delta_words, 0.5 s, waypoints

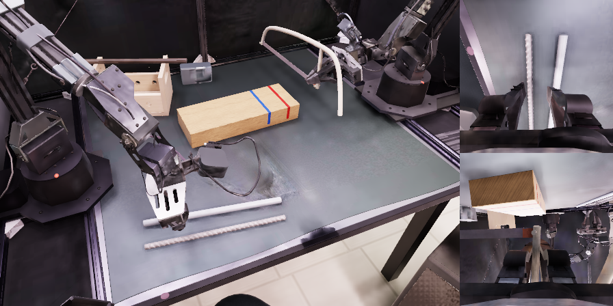R 207 472 794, -94 23 -27, 26 -8 -96, 2. L -106 534 394, 12 99 4, -24 -1 97, 29. Camera 596, -1 68 73, 100 1 0

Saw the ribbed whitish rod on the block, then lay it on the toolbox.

R right 0 close 2 L right 2 down 7 near 13 tipnear 1 cw 1 tipright 1 open 6
